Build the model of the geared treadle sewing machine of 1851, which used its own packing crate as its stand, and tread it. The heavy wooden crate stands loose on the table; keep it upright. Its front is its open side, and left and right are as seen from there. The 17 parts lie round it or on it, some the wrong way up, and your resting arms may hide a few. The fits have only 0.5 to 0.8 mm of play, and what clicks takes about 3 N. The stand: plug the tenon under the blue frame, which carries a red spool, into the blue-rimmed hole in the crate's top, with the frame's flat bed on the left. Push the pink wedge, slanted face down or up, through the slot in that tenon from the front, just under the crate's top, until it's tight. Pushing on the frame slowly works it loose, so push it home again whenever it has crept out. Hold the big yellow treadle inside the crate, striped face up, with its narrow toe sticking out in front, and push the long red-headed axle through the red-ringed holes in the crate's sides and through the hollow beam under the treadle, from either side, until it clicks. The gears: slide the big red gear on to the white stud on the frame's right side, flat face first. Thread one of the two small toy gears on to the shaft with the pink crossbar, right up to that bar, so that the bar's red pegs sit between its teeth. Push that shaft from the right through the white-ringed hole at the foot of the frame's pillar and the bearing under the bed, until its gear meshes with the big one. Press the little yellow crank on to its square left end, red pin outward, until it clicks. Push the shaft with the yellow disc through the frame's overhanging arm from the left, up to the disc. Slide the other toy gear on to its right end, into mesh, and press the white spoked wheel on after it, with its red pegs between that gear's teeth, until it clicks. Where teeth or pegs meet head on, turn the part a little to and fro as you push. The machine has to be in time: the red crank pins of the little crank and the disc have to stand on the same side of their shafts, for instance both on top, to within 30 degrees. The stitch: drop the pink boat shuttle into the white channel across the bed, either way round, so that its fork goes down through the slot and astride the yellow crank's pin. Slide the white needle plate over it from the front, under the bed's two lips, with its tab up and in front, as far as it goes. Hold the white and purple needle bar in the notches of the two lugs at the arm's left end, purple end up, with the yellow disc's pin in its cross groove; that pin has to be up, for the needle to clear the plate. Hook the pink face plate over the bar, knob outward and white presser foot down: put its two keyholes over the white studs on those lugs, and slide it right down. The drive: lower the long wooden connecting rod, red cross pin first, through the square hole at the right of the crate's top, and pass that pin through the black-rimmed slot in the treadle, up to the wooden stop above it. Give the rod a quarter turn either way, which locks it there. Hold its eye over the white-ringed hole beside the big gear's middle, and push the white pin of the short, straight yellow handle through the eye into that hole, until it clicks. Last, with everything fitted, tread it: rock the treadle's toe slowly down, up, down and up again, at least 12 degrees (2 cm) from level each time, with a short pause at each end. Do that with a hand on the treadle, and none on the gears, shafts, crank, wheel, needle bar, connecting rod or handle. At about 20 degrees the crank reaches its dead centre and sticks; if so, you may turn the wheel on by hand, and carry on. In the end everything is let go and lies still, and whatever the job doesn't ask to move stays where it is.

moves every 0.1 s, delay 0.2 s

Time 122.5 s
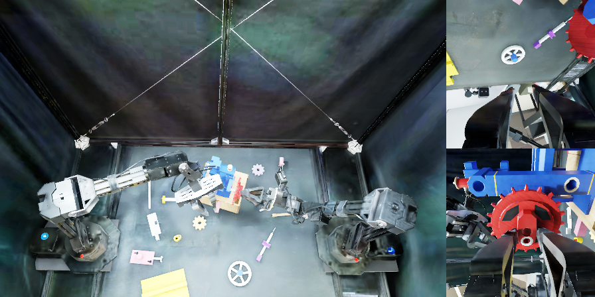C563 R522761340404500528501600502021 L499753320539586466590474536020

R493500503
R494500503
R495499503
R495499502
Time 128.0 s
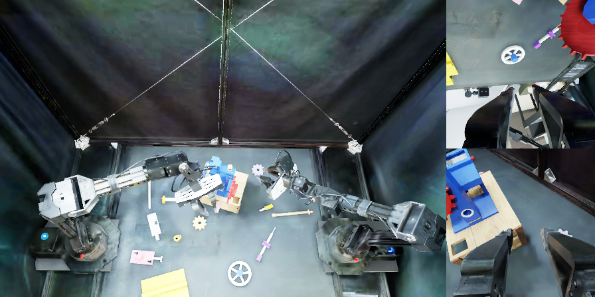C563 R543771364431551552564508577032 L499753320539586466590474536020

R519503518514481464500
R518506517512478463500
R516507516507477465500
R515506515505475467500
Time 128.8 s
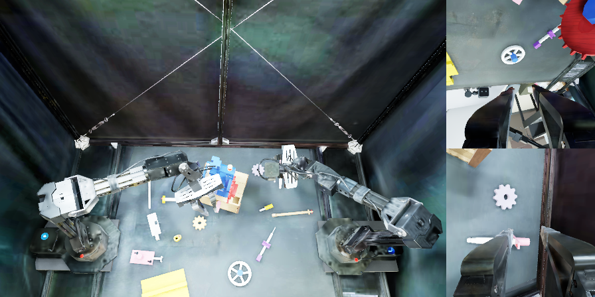C563 R558775376464583543486450585032 L499753320539586466590474536020

R510511519495468475500
R509512519494467476500
R510513518492466478500
R511515517490464480500
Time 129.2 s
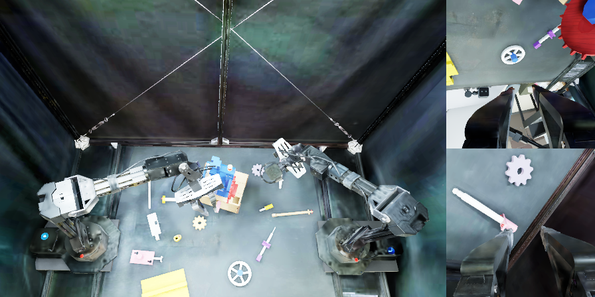C563 R562779382479593529436464568032 L499753320539586466590474536020

R512517516488465483500
R512518514487466485500
R512520510489473489500
R511522506491479492500
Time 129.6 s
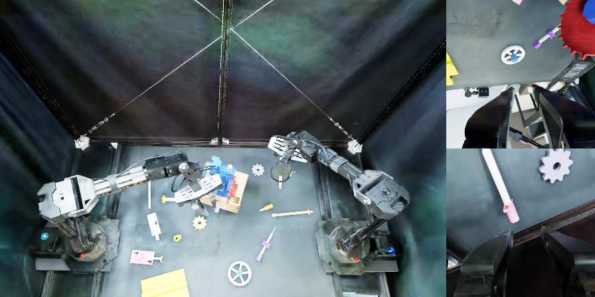C563 R567785388494599513406490531032 L499753320539586466590474536020

R507514503494488496500
R502505502497496498500
hold
R498499500
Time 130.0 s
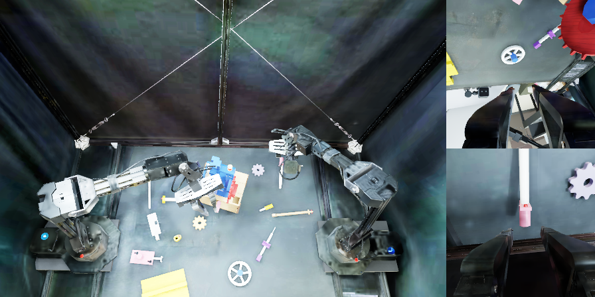C563 R571792390501600503400501507032 L499753320539586466590474536020

R498498500
R498498500
R498499500
hold
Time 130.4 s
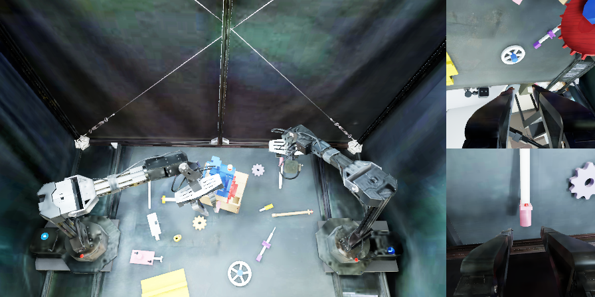C563 R571792390501600503400501507032 L499753320539586466590474536020

hold
hold
hold
R501509499
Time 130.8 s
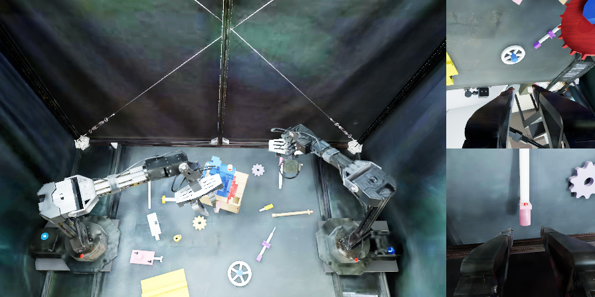C563 R571792390501600502400501507032 L499753320539586466590474536020

R501516499
R502520497
R503519495498500500500
R504517495
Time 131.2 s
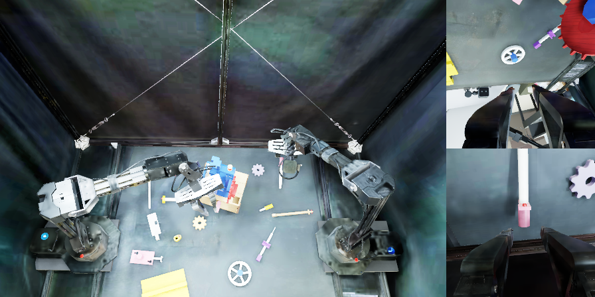C563 R570794391501600503400501508032 L499753320539586466590474536020

R503514495
R503511496
R502510497
R502510499
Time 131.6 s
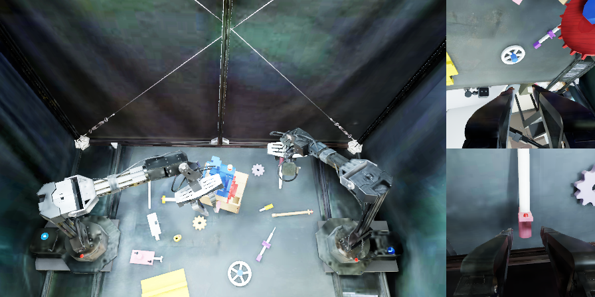C563 R570799390501600502400500508032 L499753320539586466590474536020

R501510499
R501509499500500500500
R501506499
R502504498
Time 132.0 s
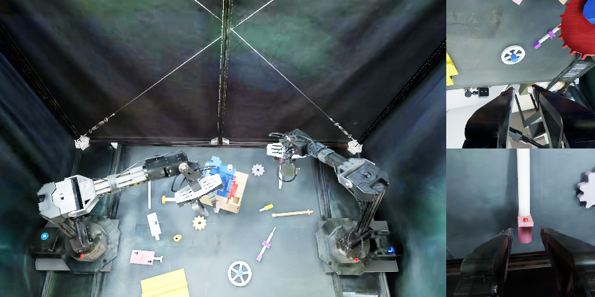C563 R570801390501600502400501508032 L499753320539586466590474536020

R503504497
R503503496
R503502497
R502501498
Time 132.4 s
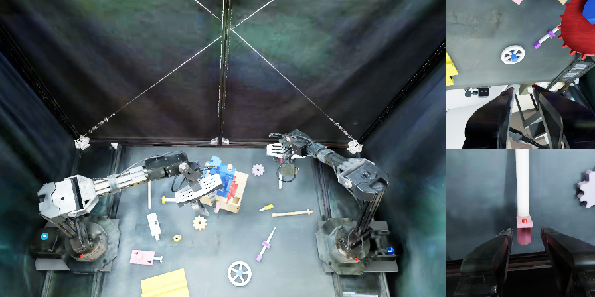C563 R570802391500600502400500508032 L499753320539586466590474536020

hold
hold
hold
R500499501500500500475
R500500501500500500475
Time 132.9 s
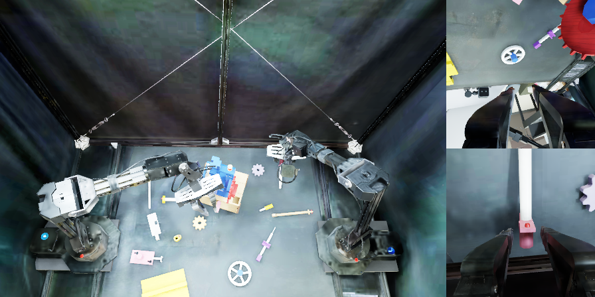C563 R570803390501600502400501508032 L499753320539586466590474536020

R499499500500500500486
R499499500500500500493
R499499500500500500493
R499499500500500500493
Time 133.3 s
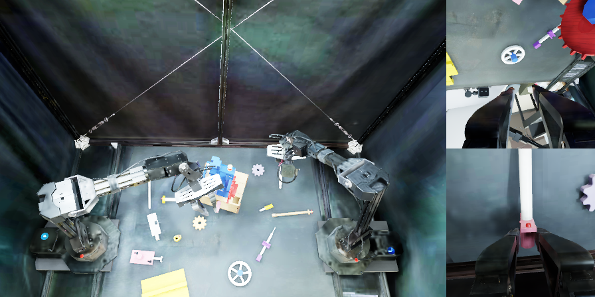C563 R570803390501600502400501508015 L499753320539586466590474536020

R494481499501500501490
R489463498502499502490
R478458478
R469463457501499501490
R464473440
R465479435500497500490
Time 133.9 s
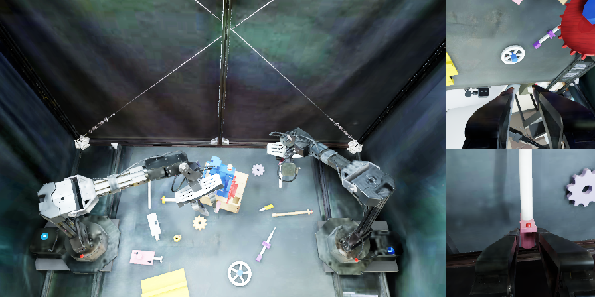C563 R567793386500600502400500509015 L499753320539586466590474536020

R471483434
R475487432500497501490
R482491430499497500490
R487493429
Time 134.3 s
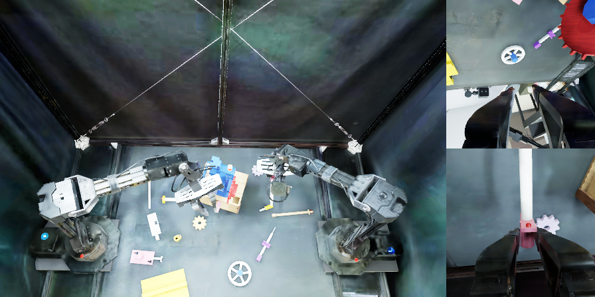C563 R556786364500600503400500507015 L499753320539586466590474536020

R492495427500498501490
R496497427500497502490
R503501428500496502490
R510504429499497501490
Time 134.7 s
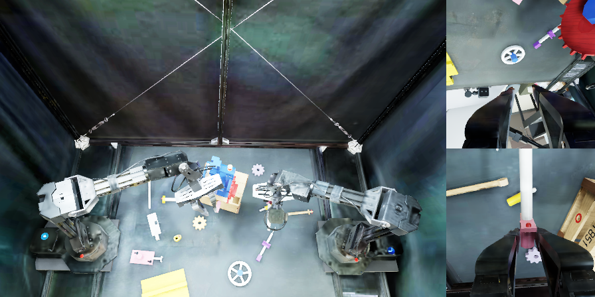C563 R552783339500600503400500505015 L499753320539586466590474536020

R518508430
R523512432499497500490
R528519439499497500490
R531524445499497500490
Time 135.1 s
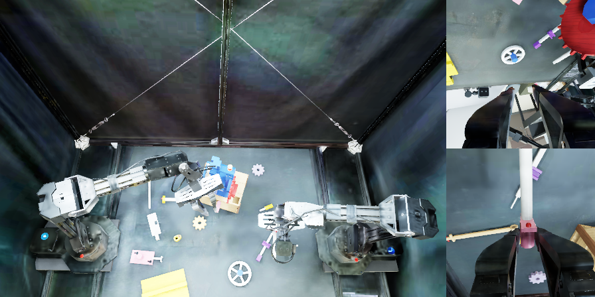C563 R556784315498600502400498503015 L499753320539586466590474536020

R527531462499498499490
R521536475500498498490
R513526489
R506515495
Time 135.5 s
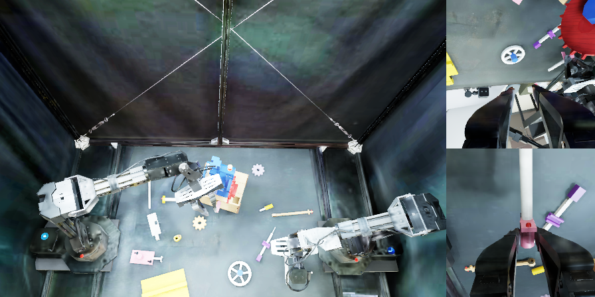C563 R565792297497600502400497499015 L499753320539586466590474536020

R504507498
R503506498
R503505498
R503505498
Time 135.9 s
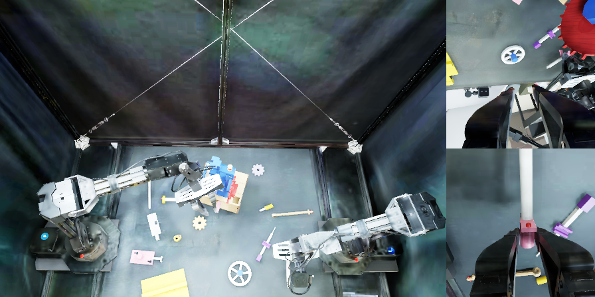C563 R567796296497600502400497499015 L499753320539586466590474536020

R503504499
R501502499
hold
hold
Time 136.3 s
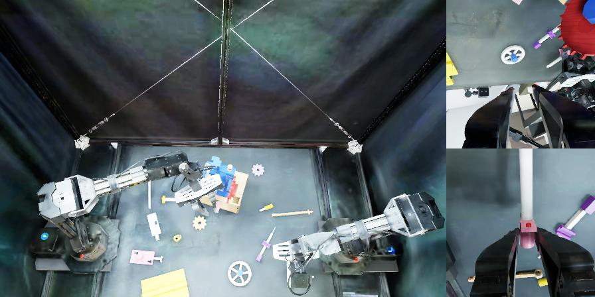C563 R568797296499600502400499499015 L499753320539586466590474536020

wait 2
R500505500
R499511500
R500514500500500499490
R500516499
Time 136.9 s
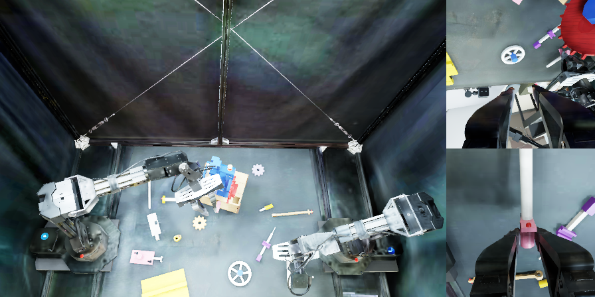C563 R568798295499600502400499499015 L499753320539586466590474536020

R500510500
R501505500
R501501500500500500514
R501501500500500500513
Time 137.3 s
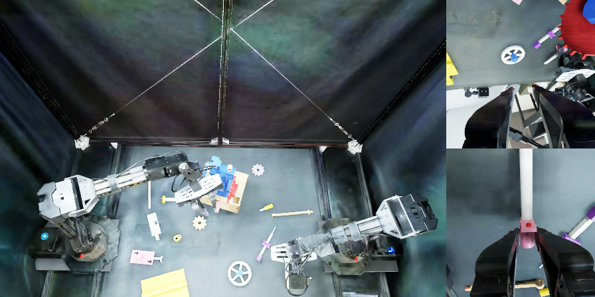C563 R567802295500600502400500499015 L499753320539586466590474536020

R501500500500500500510
hold
hold
hold
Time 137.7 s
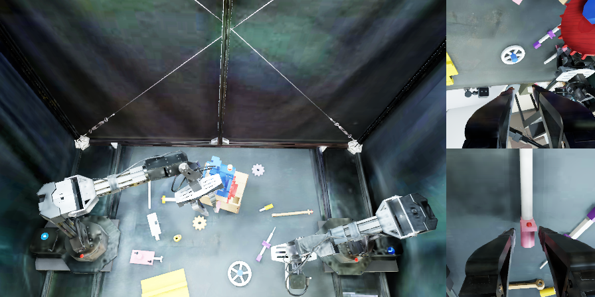C563 R567802295500600502400500499027 L499753320539586466590474536020

R497488500500500501500
R493476499499500503500
R495474499500500502500
R499478500500500500500
R500486500
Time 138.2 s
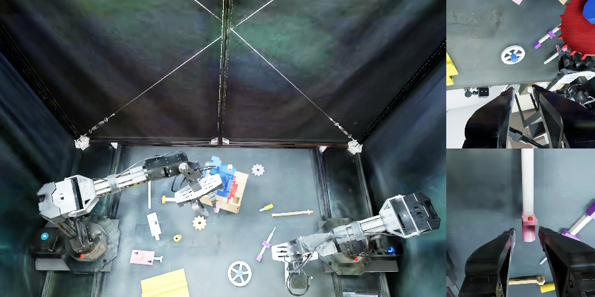C563 R568799295500600502400500500027 L499753320539586466590474536020

R497491500
R495495499
R494495499
R494495500
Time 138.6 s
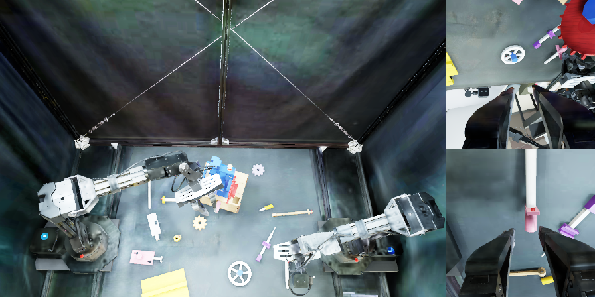C563 R569796295502600502400502500027 L499753320539586466590474536020

R494495500
R496497499
R498498500
R498499500
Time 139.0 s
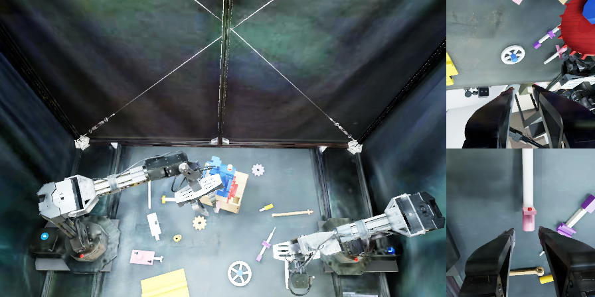C563 R568795295501600502400501500027 L499753320539586466590474536020

hold
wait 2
R506491507489500495509
R511482514478501490509
R510488514470504492505
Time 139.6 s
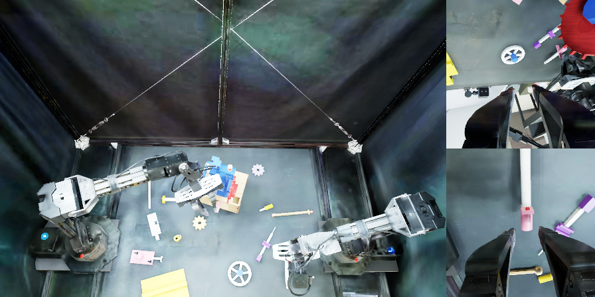C563 R568794295501600500400501498029 L499753320539586466590474536020

R509501506466504496500
R497508501471504504500
R491510501476505509500
R493507500486505507500
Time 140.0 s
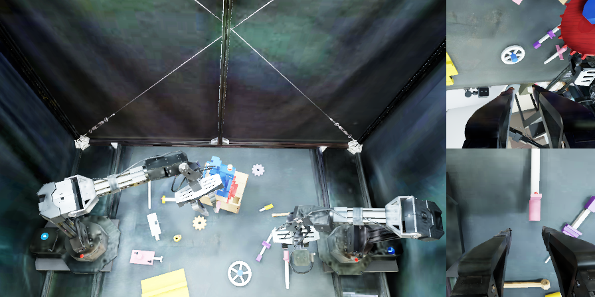C563 R570791299507594467400506496035 L499753320539586466590474536020

R499505499493504502500
R504504496497501499500
R505504497
R505504497
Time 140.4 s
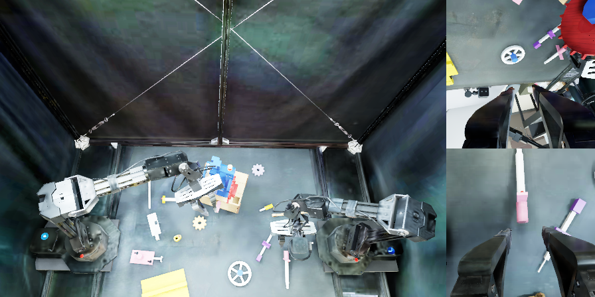C563 R566792300498588453400497499035 L499753320539586466590474536020

R505504497
R504503497
R502502498
R501501499
